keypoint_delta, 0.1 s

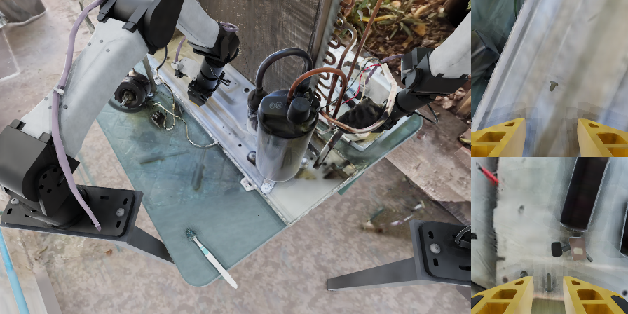R 334 687 444, -24 95 22, 71 1 70, 21. L -154 687 564, -37 91 15, 47 4 88, 36. Camera 722, -6 89 45, 100 7 0

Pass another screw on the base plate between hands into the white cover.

R500500500497500497504500503 L502495503498499498502500506
